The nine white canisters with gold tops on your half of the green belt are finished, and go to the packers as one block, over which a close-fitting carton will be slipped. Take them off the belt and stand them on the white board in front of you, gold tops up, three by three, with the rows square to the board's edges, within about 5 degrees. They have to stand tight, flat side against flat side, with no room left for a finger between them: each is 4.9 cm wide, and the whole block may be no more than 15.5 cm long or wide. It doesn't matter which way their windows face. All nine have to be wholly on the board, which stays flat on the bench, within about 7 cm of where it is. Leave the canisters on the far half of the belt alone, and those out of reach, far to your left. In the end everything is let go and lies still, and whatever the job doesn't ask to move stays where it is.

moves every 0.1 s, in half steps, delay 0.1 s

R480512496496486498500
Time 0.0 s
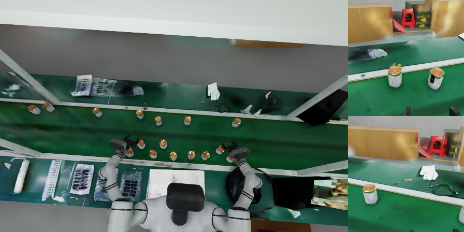C566 R597799335483558580597497522064e586762227 L437801345527559576595498468065e437763236

R459522491490470497500
R445530488484450495500e577472532
R441532487481438491500e587460557
R449528486481436488500
R447524490483434485500
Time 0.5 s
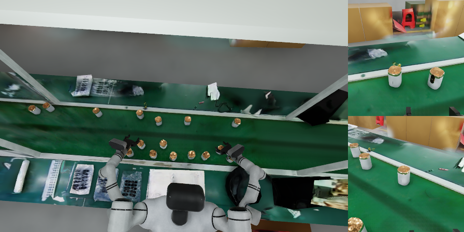C566 R583808331456570556577498563064e597755238 L437801345527559576595498468065e437763236

R449524492485434483500
R449522492486434481500
R447522492488434481500
R447524492490434479500
R443526491494436478500
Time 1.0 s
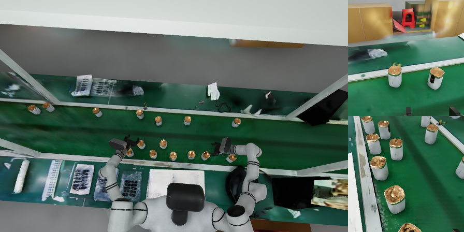C566 R570817327447584515526499597064e599742263 L437801345527559576595498468065e437763236

R437528491496436478500
R441528491497446482500
R445522494499460486500
R470512496501480492500e466490521
R488504499500494498500
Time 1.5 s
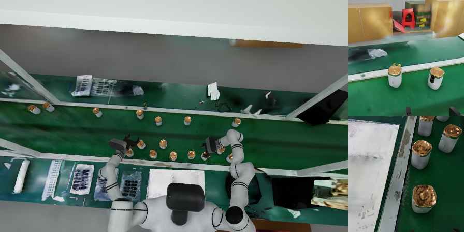C566 R557823325458590494485499599064e586733280 L437801345527559576595498468065e437763236

R502502498
hold
hold
hold
hold
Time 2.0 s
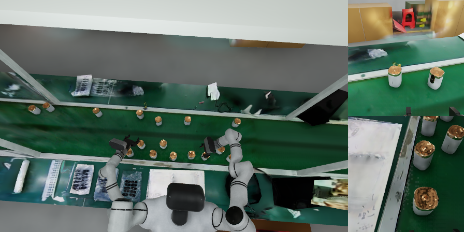C566 R557823325458591493485500599064e585733280 L437801345527559576595498468065e437763236

hold
R478504496
R455508494
R436516483
R428518482500500500500e484540475
R441524485
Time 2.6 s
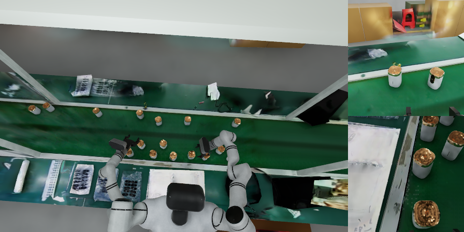C566 R545825324458590494487500599064e583737278 L437801345527559576595498468065e437763236

R459530487
R477530494
R484526495
R490524499
R492526499
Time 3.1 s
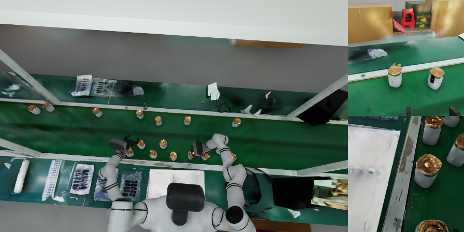C566 R540832322458591494486500599064e579740277 L437801345527559576595498468065e437763236

R492514499
R494504498
hold
hold
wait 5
R498500500500500500473 L517506489496502500500
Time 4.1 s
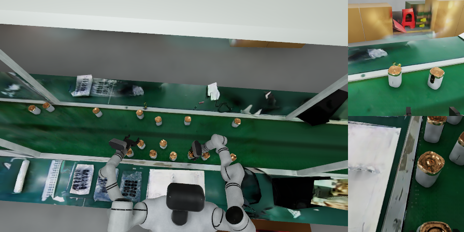C566 R539834322458590494486500599064e577741277 L437801345527559576595498468065e438763235

R498500500500500500473 L534512477494504502500
R497476492500500498482 L565526457486508505500
R495454484500500498489 L584536443479510508500e513500467
R488454455502502500489 L597538434475514510500e506500473
R482464429500506500489 L587538431473516516500
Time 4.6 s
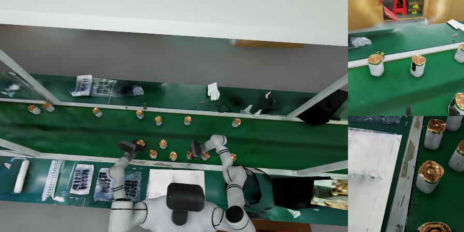C566 R536826319458591496488499599049e581746270 L455807334530570565592498460065e442764233

R467488394498508500490 L591538432471516516500
R456504379500512500490 L601536436471516516500e514504519
R451510368498512500490e515550388 L599534436473516516500e498502528
R449508372498514502490e513536393 L591534436476518520500
R454504377500512502490 L587534439477516518500
